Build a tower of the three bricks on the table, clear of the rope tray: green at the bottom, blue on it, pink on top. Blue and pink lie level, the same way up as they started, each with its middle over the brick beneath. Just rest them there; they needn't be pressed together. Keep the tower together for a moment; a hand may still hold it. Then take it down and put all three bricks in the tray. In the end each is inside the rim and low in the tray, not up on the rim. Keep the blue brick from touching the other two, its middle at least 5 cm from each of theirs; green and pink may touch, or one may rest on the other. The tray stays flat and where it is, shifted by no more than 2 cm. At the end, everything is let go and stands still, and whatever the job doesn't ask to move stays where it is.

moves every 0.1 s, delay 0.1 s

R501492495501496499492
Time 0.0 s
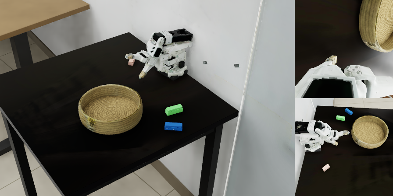C538 R498706547456586474570551550111

R502483489502491499492
R503483481501487497482
R504488475502485496486
R506493472502485495479
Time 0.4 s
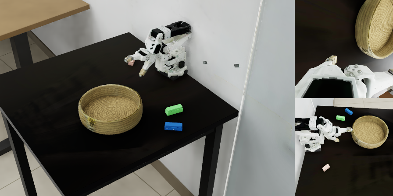C538 R498701541463588471565547560097

R506495470502486495486
R508496468503486495480
R510497466503486496486
R512499466503486496480
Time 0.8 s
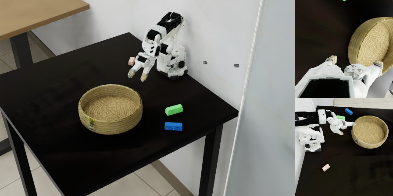C538 R501699529476592468554540574073

R513499466503487497486
R509499477502491498491
R511500477503492498486
R516501471504490497487
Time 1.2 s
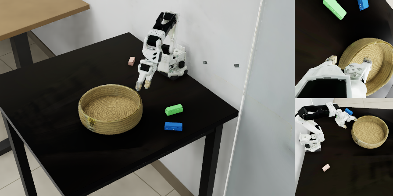C538 R505699517485594468543535583054

R515501476504491498492
R516502476503491498495
R519503473503491498500
R520502472503491499500
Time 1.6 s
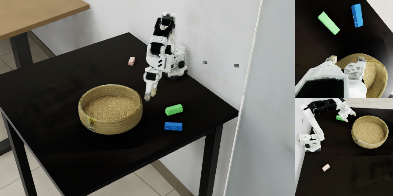C538 R511700506492595471533530590043

R521503473503491499500
R522504474503491499500
R521505478503492499500
R517503482502494499500
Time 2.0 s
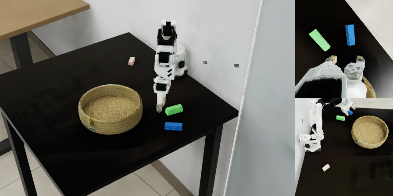C538 R519701495497597475522525594042

R514505487502495500500
R511507491502496500500
R509507493502497500500
R508505494501497500500
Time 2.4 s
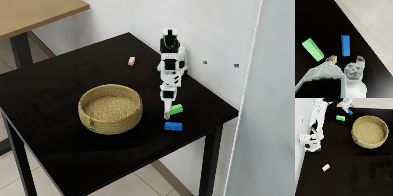C538 R524704489499597477516523596042

R507504495
R506504496501498500500
R507504496502497500500
R507504496502497500500
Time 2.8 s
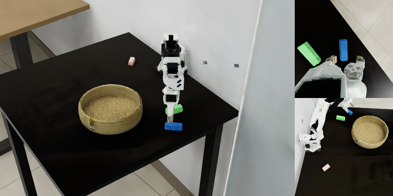C538 R526705487500598478513522597042

R506503497
R504502499
R503501500
hold
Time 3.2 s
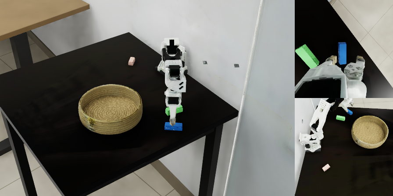C538 R527706486500598479511521597042

hold
hold
hold
hold
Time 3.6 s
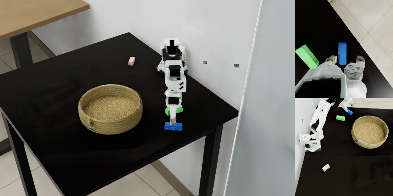C538 R528706486500598479511521597042

hold
hold
R501505500
R500509500501500500500
R500509501
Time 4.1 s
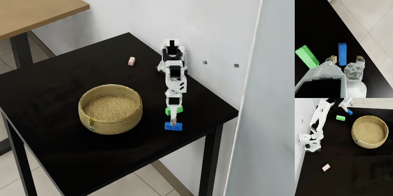C538 R528707486500598479511521597042

R500508501
R500507501
R500508500
R500508501
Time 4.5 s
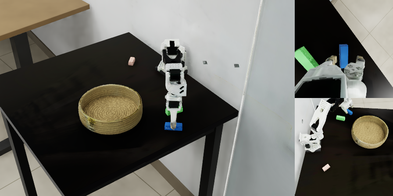C538 R528710486500598480511520597042

R500508501
R500505501501500500460
R500502500500500500460
R500502500500500500471
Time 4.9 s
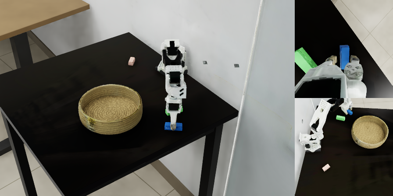C538 R528712486500598480511520597024

R500501501500500500482
R500501500500500500482
R500501501500500500482
hold
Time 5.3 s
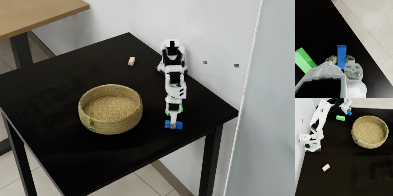C538 R528712486500598480511520597019

hold
hold
hold
R500492499
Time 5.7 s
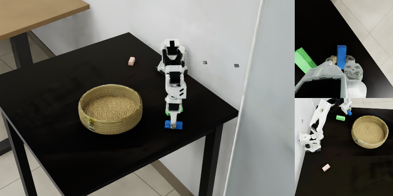C538 R528712486500598479511521597019

R500483499499500500490
R501474506499496501490
R502469514499492501490
R503477521498490502490
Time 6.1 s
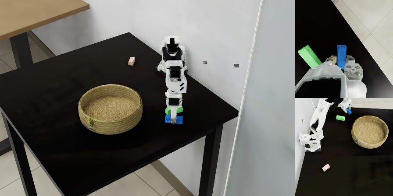C538 R528706488500598481509519598019

R503489525499491502490
R502493522498492501490
R501493516498494501490
R501497512498495501490
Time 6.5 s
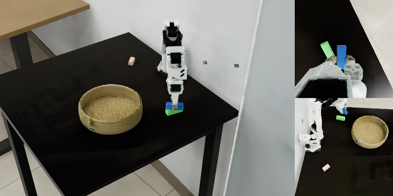C538 R529702498500598482499518598019

R501500508498495501490
R501501506499496501490
R501500505498496501490
R501500505498496501490
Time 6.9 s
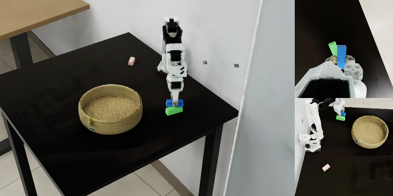C538 R530703502501598482494518598019

R500500504498496501490
R500500504498496501490
R500499503498497500490
R500498500
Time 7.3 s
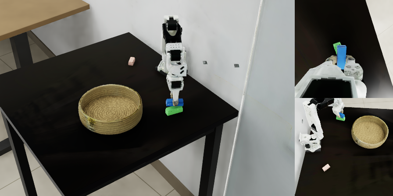C538 R530704505501598482491518598019

R501497498
R501496497
R500497497
R500497498
R500496497
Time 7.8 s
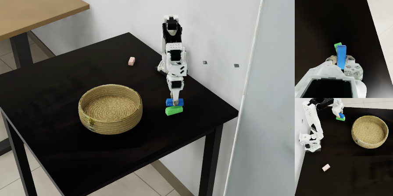C538 R530705505501598482490518598019

R500497498
hold
hold
hold
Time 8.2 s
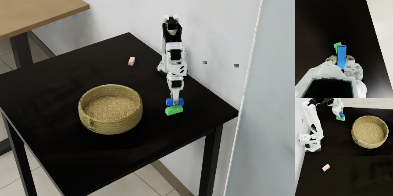C538 R530704505501598481489519598019

hold
R498503499500501500490
R497507500
R496509500501502500490
R497509502503502500490
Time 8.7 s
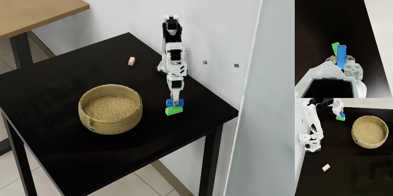C538 R530704504501598478489522597019

R498509502503501500490
R498510502
R498510502
R499507503
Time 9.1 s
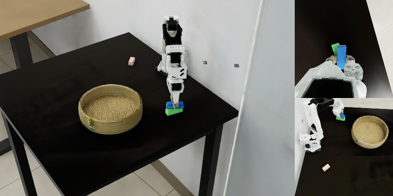C538 R530707504501598479489521597019

R499504502
R498504503
R498504503
R499504502
R499504503
R498504503
R499503502
R499502502
R499502502
R499502501
R499502501
hold
R499501501501500500515
R499501501501500500515
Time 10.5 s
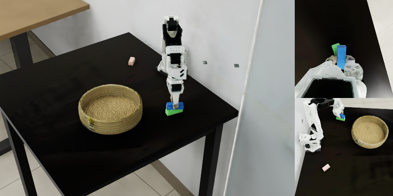C538 R530707504501598479489521597019

R500501500500500500512
R502494495496500500500
R502495496497499500500
R501496497
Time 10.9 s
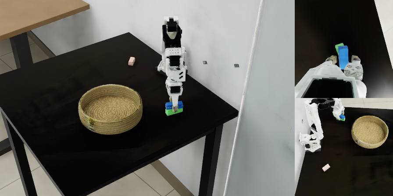C538 R530710506500599483490517598031

R501497498
R501492497498500500500
R501486497497500500500
R500483498
R500483499
R489481502500506500500
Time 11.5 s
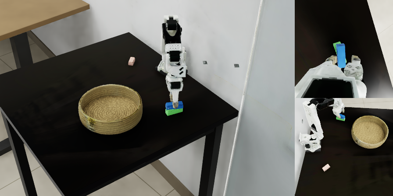C538 R530704505500598480490520598031

R478480505501513500500
R470486509502516500500
R468493512503516500500
R479498509502510500500
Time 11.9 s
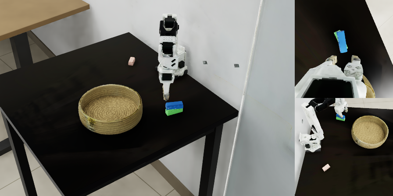C538 R521698507498598482505518598031

R480498510501510500500
R473497515502514500500
R469497520503516500500
R471498520502515500500
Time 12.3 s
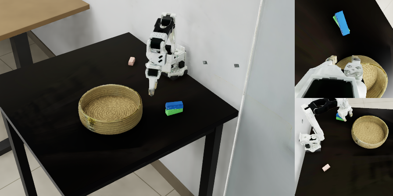C538 R510696512495599484523517596031

R474499522502515499500
R476500523503515499500
R477500525503515499505
R479500525502515499505
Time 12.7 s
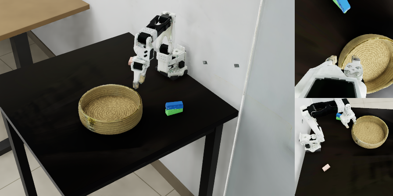C538 R499695521492599488544515589032

R481501526502516499500
R483501527502515498500
R485501528502515498500
R487501528502515498500
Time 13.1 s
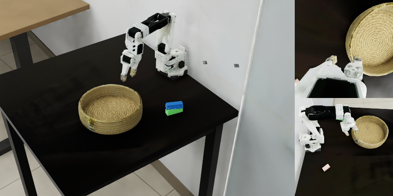C538 R491695532491599492563512577036

R489501529502515498500
R491500529502515498500
R493500529501515498500
R495501529501516498500
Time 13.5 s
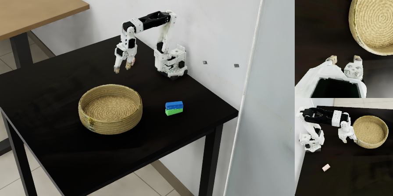C538 R486695543491599495579510561036

R497501529501515497500
R498501529501515497500
R500502529501516498505
R502502528501515498505
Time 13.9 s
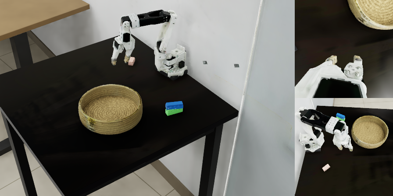C538 R484696556492600498591508542036

R504502527500515497500
R505503527500515497500
R506503526500515498500
R506504526500515499500
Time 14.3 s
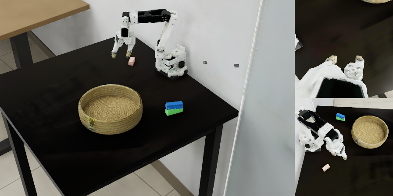C538 R485696567495600500598505521040

R508506525500516499500
R510507524500516499500
R511510521499515498500
R510511516499512497500
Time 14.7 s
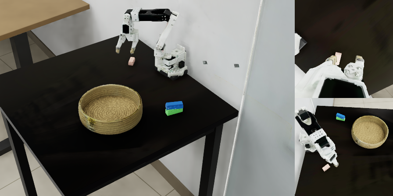C538 R489699577497600501600503498040

R509510513499510497500
R506507508499506498500
R505509504499504498500
R504510503499505498500
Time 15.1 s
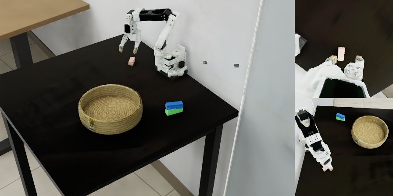C538 R491702582497600501599503486040

R505510502499505498500
R504509502499505498500
R504509502499505498500
R504509503499506498500
